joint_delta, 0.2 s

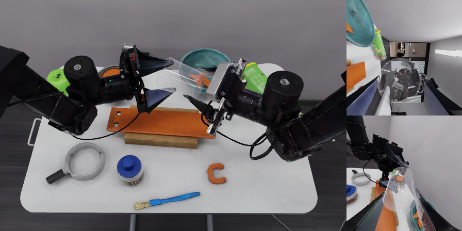R joints 18 107 32 69 -42 -27, 361 -69 203, 49 87 -9, 83 -43 36, 60. L joints -23 125 53 75 54 -92, 384 -12 197, 22 -98 4, 3 5 100, 87. Camera -33 -27 708, 53 1 -85, 0 -100 -1

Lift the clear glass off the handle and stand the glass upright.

R500500500500500500485 L491508511485475502501
